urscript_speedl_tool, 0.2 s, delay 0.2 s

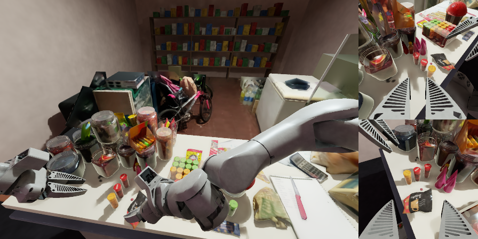R -135 523 272, -52 77 37, 58 0 82, 117. L -357 488 309, 52 77 38, 59 0 -81, 39. Base. Camera 627, 0 54 84, 100 0 0

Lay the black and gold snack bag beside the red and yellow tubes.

speedl(in_tool([-0.002, 0.006, -0.003, -0.01, -0.01, 0.00]), a=5) # right
rq_move(2) # right
speedl(in_tool([0.000, 0.000, 0.000, 0.00, 0.00, 0.00]), a=5) # left
rq_move(169) # left
set_base([0.000, 0.000, 0.00])
